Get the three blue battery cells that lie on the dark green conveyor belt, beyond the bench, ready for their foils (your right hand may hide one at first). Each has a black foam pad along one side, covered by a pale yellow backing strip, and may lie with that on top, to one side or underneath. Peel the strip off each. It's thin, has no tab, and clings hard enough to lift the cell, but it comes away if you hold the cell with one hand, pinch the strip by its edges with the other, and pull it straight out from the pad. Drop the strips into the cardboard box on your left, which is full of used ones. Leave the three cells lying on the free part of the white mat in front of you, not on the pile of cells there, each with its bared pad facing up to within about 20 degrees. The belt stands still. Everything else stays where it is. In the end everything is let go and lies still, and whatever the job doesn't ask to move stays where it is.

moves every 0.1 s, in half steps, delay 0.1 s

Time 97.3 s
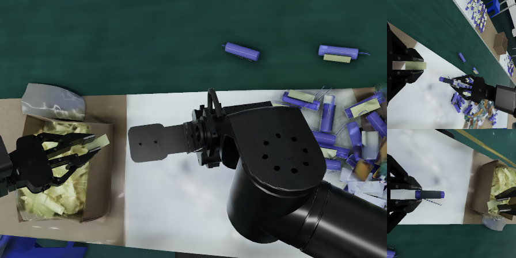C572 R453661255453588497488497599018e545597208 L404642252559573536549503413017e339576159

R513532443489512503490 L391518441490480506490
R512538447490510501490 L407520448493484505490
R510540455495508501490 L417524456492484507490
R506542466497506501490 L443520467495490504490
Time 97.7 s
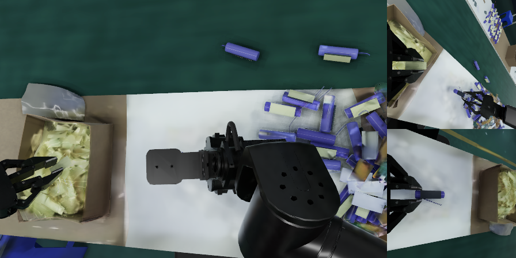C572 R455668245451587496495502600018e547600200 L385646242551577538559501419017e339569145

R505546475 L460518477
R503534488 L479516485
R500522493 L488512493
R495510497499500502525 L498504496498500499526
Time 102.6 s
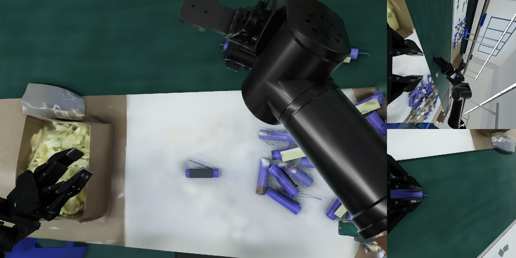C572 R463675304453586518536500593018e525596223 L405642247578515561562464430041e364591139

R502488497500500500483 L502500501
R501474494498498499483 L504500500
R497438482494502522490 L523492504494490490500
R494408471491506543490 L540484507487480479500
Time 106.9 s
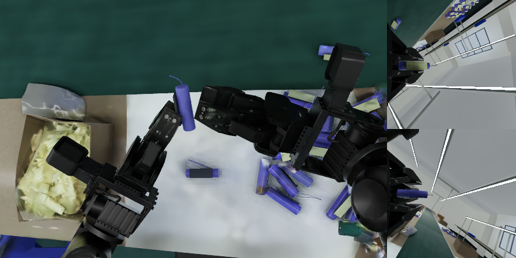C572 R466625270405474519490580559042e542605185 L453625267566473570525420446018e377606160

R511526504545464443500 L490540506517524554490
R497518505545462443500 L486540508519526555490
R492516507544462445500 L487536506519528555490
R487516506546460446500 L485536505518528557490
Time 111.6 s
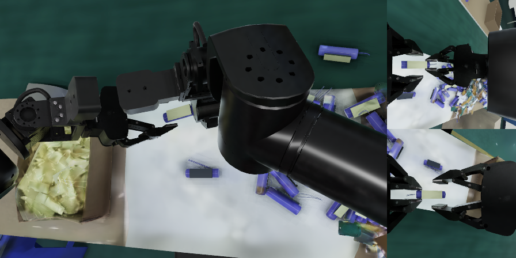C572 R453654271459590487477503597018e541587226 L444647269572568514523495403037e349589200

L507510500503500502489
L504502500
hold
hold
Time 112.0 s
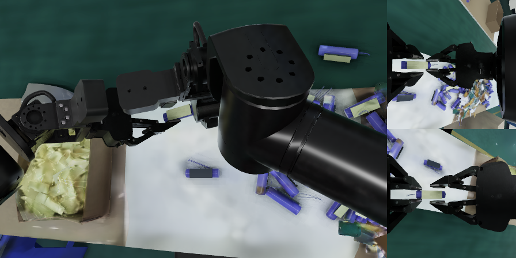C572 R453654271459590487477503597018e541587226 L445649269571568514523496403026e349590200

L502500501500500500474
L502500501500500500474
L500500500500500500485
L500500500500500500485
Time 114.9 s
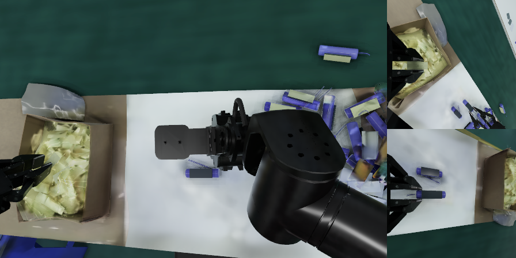C572 R457672257452588500496498600018e547597208 L379648244532589533579494439017e331563159

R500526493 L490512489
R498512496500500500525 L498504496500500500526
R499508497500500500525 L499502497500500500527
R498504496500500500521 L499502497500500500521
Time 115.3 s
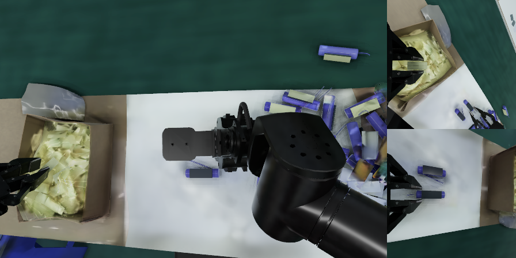C572 R457675256452588499496498600036e546597207 L377649243532589533579494439037e332563157

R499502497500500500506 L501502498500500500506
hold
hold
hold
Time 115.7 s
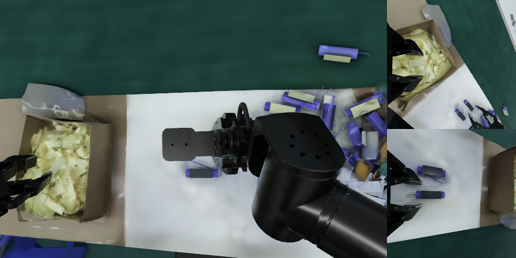C572 R457676256452588500496498600041e547597207 L377649243532589533579494439042e332563157

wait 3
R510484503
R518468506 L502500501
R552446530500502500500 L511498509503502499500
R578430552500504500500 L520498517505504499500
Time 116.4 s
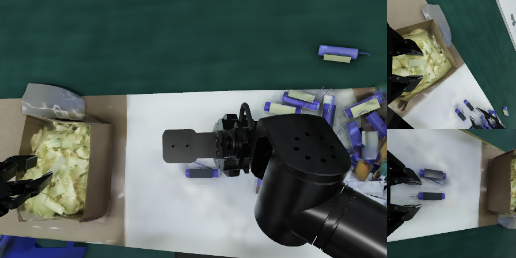C572 R461670256451587498495500600041e551594207 L378649243532589533579495439042e332563157

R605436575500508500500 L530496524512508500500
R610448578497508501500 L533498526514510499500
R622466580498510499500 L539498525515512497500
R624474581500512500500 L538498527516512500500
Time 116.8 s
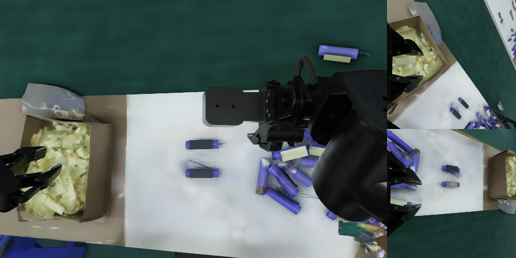C572 R482660270451587498500502600041e561586208 L385649248535585540575500433042e331564160

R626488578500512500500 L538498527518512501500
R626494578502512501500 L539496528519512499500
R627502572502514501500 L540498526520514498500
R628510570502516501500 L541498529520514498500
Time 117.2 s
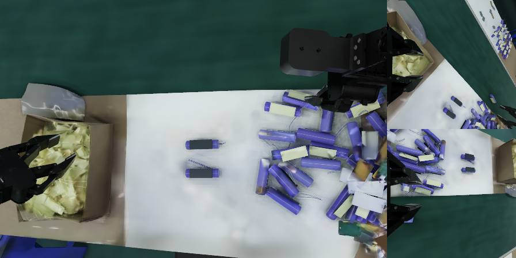C572 R506659284450586502507502600041e566581209 L393648254540578548568510427042e331566163

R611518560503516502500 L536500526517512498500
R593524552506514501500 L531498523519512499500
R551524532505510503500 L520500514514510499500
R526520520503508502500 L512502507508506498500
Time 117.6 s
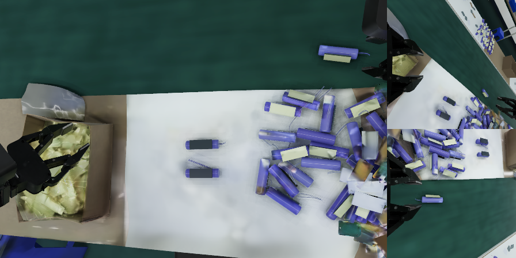C572 R525664294449586509516499599041e565580210 L399648259545571554562519424042e332568166

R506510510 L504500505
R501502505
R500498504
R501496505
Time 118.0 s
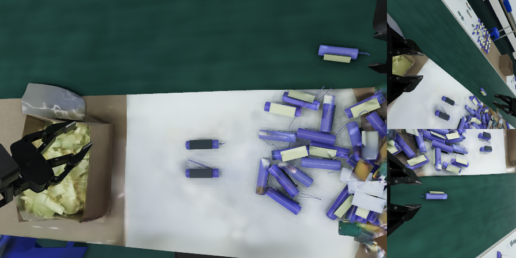C572 R526666295449585510518499598041e564581211 L400648259545570555561520423042e332568166

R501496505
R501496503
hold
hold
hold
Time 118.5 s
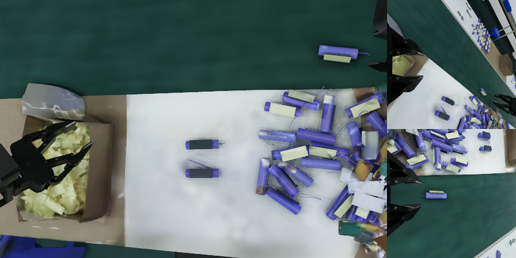C572 R526665295449585511517498598041e563582211 L400648259545570555561520423042e332568166

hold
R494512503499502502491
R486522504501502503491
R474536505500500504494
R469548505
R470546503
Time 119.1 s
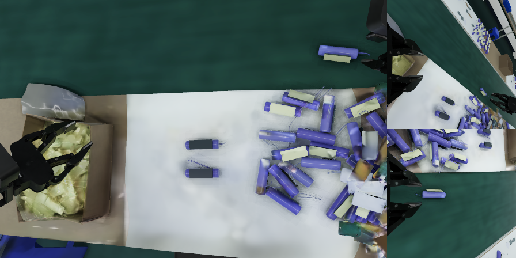C572 R522672296447584511518499598033e559584213 L400648259545570555561520423042e332568166

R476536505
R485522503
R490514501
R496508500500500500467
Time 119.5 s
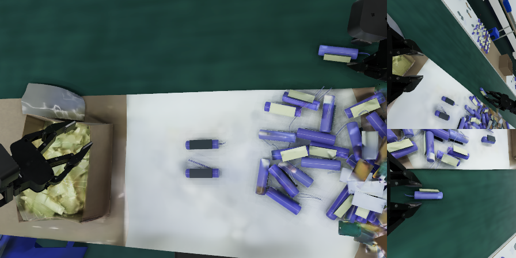C572 R518677297447584511518499598033e554587216 L400648259545570555561520423042e332568166

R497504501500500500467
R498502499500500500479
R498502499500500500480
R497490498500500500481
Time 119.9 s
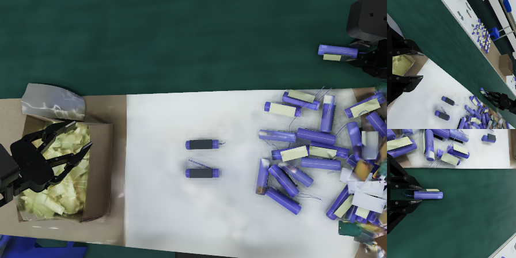C572 R518677297446584511519499598020e554587216 L400648259545570555561520423042e332568166

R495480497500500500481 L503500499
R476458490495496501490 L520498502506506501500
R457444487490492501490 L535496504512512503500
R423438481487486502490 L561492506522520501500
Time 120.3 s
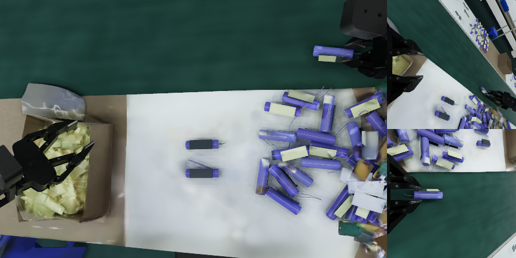C572 R511669294446584504515505599020e556585216 L405647260548567557556527421042e333571167

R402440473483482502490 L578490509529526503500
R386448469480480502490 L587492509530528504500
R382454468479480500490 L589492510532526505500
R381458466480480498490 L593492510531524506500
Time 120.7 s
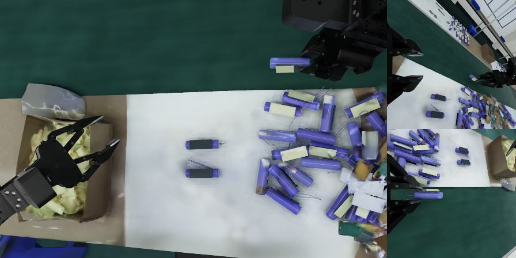C572 R492660288447583486504519598020e552584220 L419645262556557561540546421042e337578170

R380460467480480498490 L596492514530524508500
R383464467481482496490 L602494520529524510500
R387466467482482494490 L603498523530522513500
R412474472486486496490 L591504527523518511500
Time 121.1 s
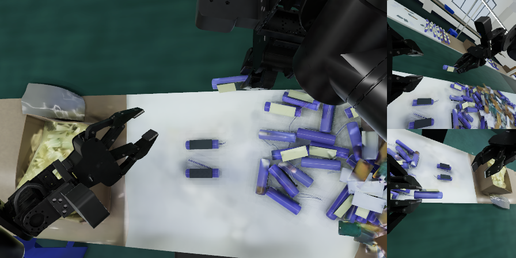C572 R466652280452581466491534594020e540585229 L442644267562547563520568429042e346590176

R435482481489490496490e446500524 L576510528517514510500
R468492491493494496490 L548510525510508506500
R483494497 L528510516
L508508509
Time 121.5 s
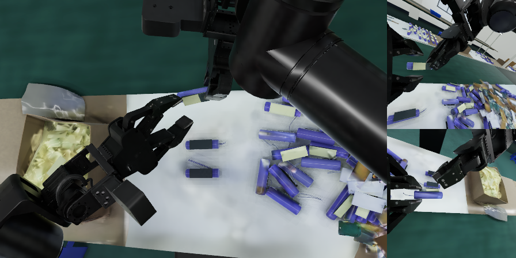C572 R460650278455580461488538592020e533584233 L450646271564545562514573433042e353596180

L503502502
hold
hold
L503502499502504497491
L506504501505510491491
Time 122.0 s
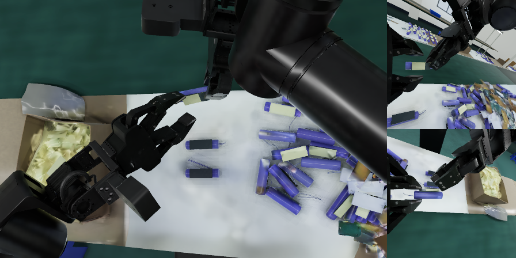C572 R460650278455580461488538592020e533584233 L451646271565544562514573433040e353597182

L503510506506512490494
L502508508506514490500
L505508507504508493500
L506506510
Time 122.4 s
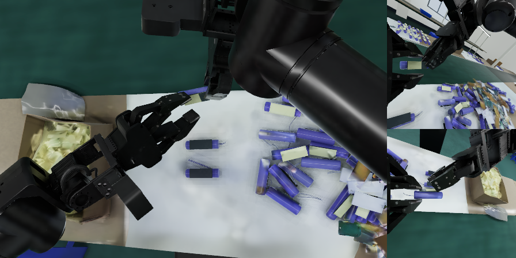C572 R460650278455580461488538592020e533584233 L452647273572538558514575435034e353597184

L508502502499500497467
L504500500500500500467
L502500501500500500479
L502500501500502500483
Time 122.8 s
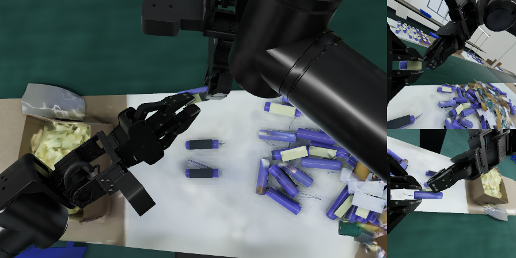C572 R460650278455580461488538592020e533584233 L453648273572538558514574435018e354597185

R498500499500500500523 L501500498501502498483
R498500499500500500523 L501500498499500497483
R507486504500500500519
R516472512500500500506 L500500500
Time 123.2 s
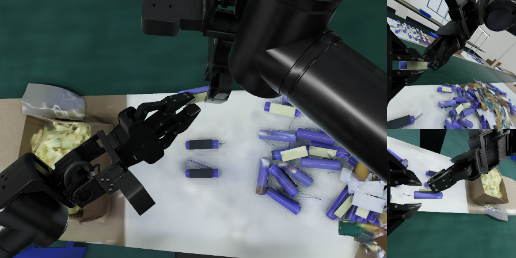C572 R460649278455580461488538592041e535584233 L453648273572537558514574435018e354597185

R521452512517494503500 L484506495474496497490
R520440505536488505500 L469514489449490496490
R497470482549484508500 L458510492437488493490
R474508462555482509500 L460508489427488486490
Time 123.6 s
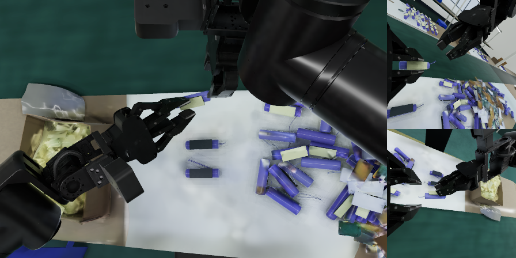C572 R462640279455587482479509597042e543584228 L448651270572555543522541411018e353596185

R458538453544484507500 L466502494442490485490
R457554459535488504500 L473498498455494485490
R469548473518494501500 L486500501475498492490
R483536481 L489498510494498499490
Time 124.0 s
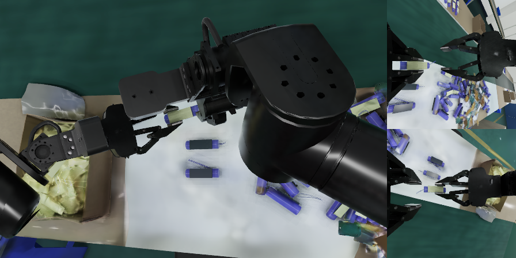C572 R455649273453588497472489595042e547588222 L443652268575559529527513405018e352595186

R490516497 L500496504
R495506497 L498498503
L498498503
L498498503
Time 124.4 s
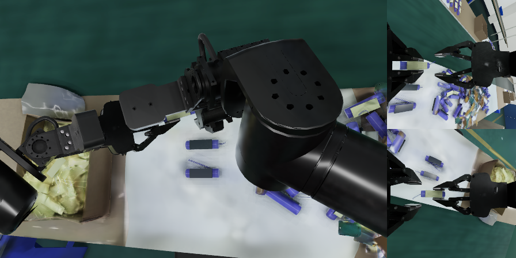C572 R454650272453588497472489595042e546589221 L443652269575559529527513405018e352595186

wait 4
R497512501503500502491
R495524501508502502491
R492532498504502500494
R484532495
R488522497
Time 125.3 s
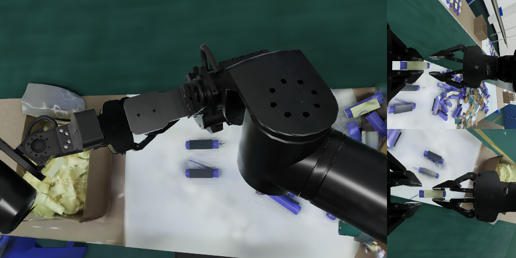C572 R452656273452588501474485595034e545591220 L443652269575559529527513405018e352595186

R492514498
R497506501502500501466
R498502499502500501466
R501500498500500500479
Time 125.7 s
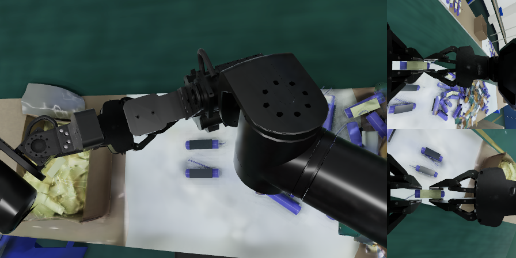C572 R451657273452588501474484595018e543592220 L443652269575559529527513405018e352595186

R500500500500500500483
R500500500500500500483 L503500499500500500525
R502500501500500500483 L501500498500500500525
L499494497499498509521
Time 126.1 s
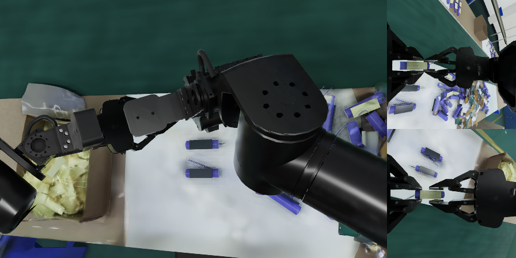C572 R451657273452588501474484595018e543592219 L443652269575559529527513405037e352595186

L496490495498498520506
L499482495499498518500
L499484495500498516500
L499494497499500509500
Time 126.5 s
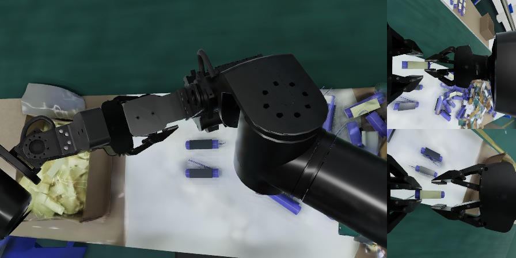C572 R451657273452588501473484595018e543592219 L442650268566569530528514405042e351594188

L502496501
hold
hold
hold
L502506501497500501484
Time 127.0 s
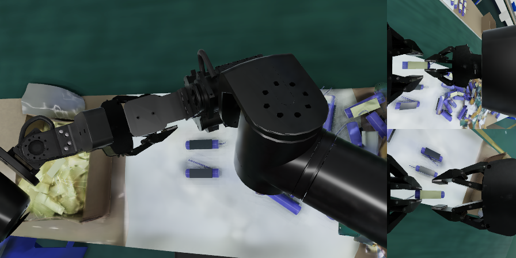C572 R451657273452588501474484595018e543592219 L442649268566569530527515405042e351594189

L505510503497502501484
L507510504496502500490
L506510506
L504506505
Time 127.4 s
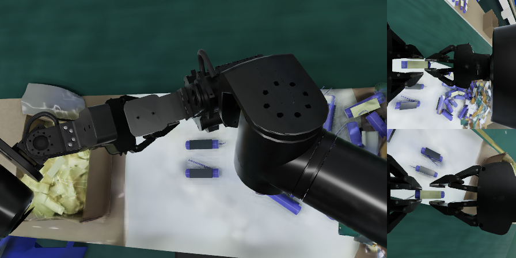C572 R451657273452588501474484595018e543592219 L443651269566570527527512404027e352595190

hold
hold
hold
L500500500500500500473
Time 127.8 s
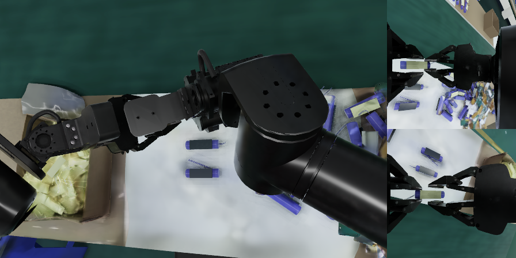C572 R451657273452588501474484595018e543592219 L443651269566570527527512404027e353595190

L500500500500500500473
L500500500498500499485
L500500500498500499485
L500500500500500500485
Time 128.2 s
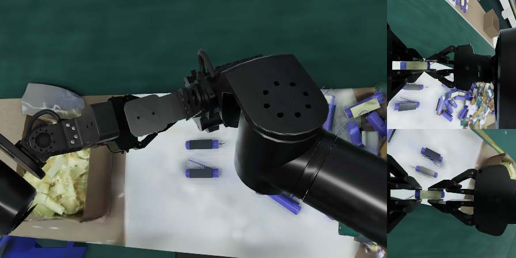C572 R451657272452588501473484595018e543592219 L443651269566570527527512404016e353595191

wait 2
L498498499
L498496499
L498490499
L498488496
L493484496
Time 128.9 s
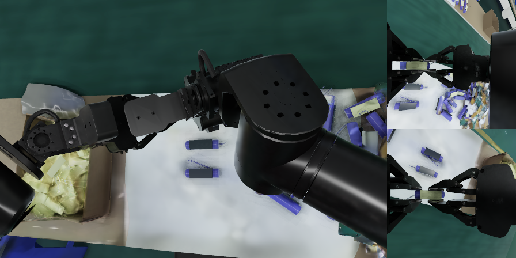C572 R451657273452588501474484595018e543592219 L443650269566570527526512404016e352595190

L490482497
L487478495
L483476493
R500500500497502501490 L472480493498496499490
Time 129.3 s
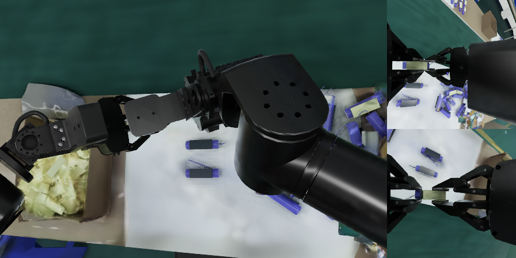C572 R451657273452588501474484595018e543592219 L441645268566570527526512404016e349592189

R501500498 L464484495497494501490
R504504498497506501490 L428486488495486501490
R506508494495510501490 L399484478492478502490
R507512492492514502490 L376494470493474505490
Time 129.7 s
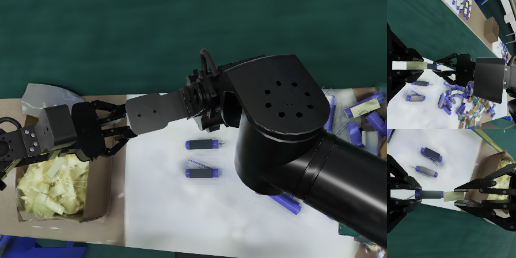C572 R451658272452588501477486596018e543592218 L428642265564571530536508407016e342585182

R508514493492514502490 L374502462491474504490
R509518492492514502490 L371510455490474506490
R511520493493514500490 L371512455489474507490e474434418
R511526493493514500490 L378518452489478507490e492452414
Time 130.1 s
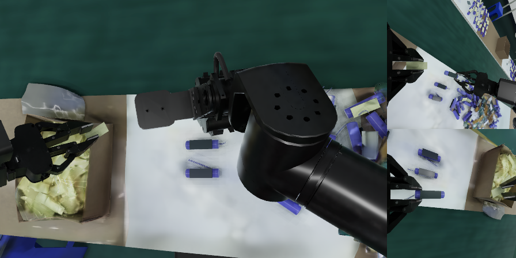C572 R454662271451587502487491599018e543594216 L403642257555575537552503415016e334572168

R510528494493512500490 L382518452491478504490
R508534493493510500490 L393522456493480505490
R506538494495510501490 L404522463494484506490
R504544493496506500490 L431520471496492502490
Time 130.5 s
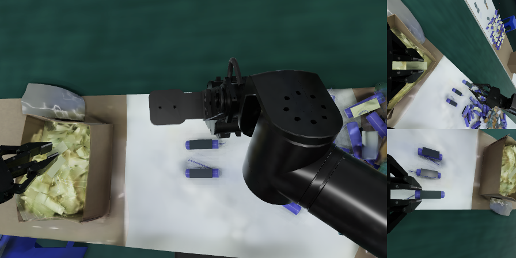C572 R456668271451587502495495600018e543596213 L382646249549578540562501422016e334566154

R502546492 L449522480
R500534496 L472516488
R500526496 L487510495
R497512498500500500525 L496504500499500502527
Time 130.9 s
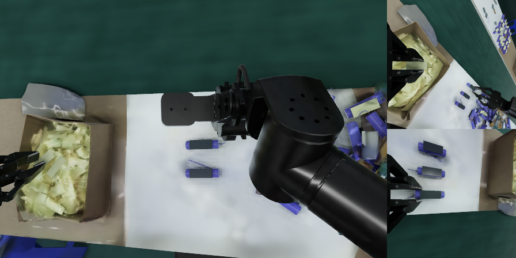C572 R457675270451587502496496600018e541597212 L376649247548578540564500423016e335564150

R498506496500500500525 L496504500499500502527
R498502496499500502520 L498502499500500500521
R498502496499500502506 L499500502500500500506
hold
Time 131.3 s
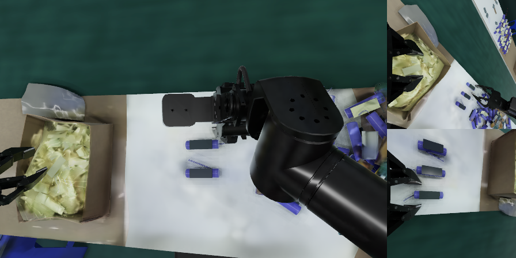C572 R456676270451587502496496600041e541598212 L376649246548578540564500423041e335564150

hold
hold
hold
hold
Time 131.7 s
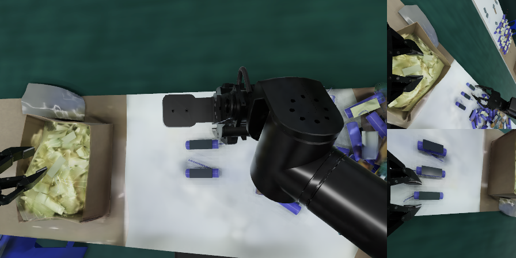C572 R456676270451587502496496600041e542597212 L376649246548578540564500423042e335564150

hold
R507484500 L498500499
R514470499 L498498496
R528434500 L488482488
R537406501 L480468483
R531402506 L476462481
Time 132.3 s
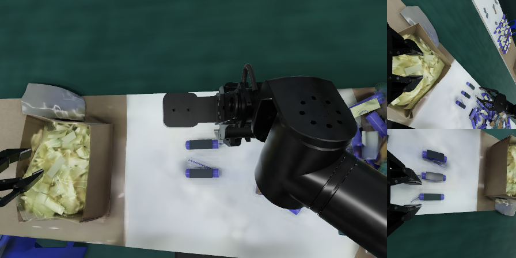C572 R461664269451587501496497600041e547595211 L374646245548578539564499423042e336563147

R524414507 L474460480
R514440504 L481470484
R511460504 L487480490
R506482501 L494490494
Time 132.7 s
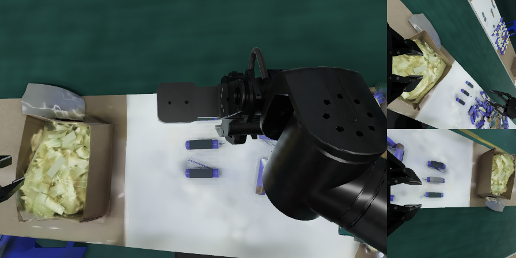C572 R464651269451587501496496600041e552591212 L370640242548578539564500423042e337560142

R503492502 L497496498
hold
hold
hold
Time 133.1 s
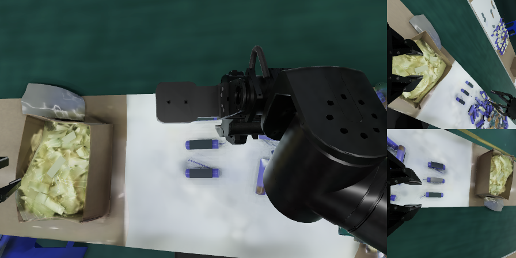C572 R464651269451587502496496600041e553591212 L370639242548578539564500423042e337559142

hold
hold
hold
hold
